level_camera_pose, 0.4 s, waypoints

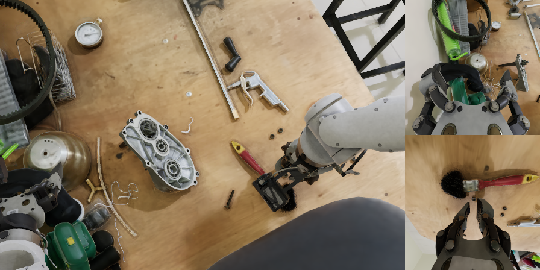R 184 988 183, -16 98 -12, -59 0 81, 14. L -308 801 143, -24 57 79, 96 1 29, 121. Camera 1017, 0 97 26, 100 0 0
R546747296484598488441500581014 L423700286476557579596501529121

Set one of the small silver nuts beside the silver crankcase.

R546751296484598488441500581016
